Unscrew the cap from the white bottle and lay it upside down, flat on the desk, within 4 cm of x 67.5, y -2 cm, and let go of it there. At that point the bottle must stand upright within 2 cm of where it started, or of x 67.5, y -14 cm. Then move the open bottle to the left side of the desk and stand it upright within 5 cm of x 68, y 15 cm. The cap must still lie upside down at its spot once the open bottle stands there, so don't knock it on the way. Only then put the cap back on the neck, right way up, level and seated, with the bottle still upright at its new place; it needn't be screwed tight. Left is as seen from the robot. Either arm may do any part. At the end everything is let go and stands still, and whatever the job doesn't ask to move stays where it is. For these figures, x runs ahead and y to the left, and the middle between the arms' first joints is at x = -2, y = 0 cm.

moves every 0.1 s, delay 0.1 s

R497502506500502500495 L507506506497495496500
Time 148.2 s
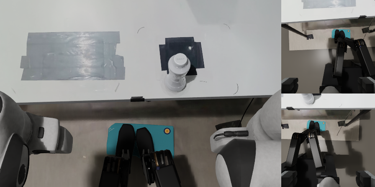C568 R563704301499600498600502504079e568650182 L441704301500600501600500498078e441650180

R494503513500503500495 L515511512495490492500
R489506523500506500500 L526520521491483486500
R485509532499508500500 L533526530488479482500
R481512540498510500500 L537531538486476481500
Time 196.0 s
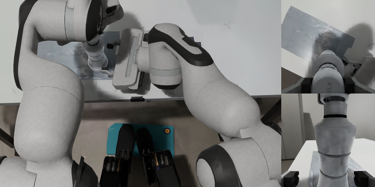C568 R470761388404523515515499599075e554683289 L465735392501600500587500549039e456665273

R479509518500501503500 L500512502
R487507516500501503500 L500512502
R491505514 L500513503
R494504512 L500510503
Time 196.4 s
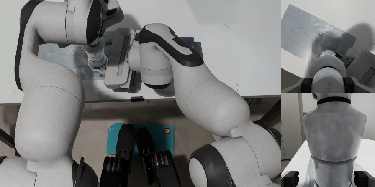C568 R466763389404523515515499599075e552686291 L465738392501600500587499549039e456665273

R495503511 L500508504
R495503510499501502495 L500505504
R494504510499501502495 L500504504
R495504509499501502495 L500504504
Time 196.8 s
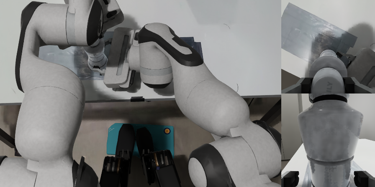C568 R465763390404522516516499599068e552688291 L465739392501600500587500549039e456665273

R496503507499500502491 L500504504
R498501505500500501495 L500504504
R500499502500499500491 L500504504
R500498500500499500491 L500503504
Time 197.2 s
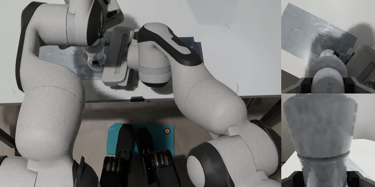C568 R464765392403520516517500599056e551690293 L465739392501600501587499549039e457665273

R501498498500499499491 L500503503
R501498498500499499491 L500503502
R501498498501499499491 L500503501
R501498498501499499495 L500503501
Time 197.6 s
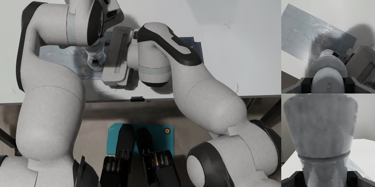C568 R464764392403520517517501599051e551691293 L465739393500600501587499549039e457665273

R501498498501499499495 L499502501
R501498498501499499495 L499502501
R501498498501499499506 L500502501
R501498498 L500502501
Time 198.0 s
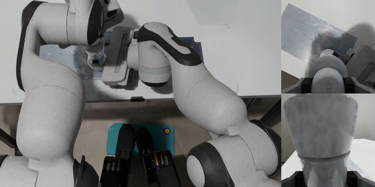C568 R464764392403521516517500599051e551691293 L465739393500600500587500549039e457666274

R501498498 L500502501
R501498498 L500502501
R500498498 L499502500
R500498498 L499502500
R500498498 L499502500
R500498498 L499502500
R500498498 L499502500
R500498498 L499502500
R500498498 L499502500
R500498498 L499502500
R500498498 L499502500
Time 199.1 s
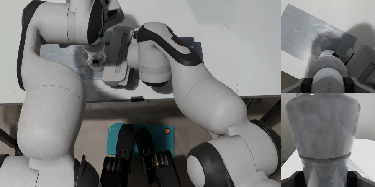C568 R464764392404521516516500599051e551690293 L465739393500600500587500548039e457666274

R500498499
hold
hold
hold
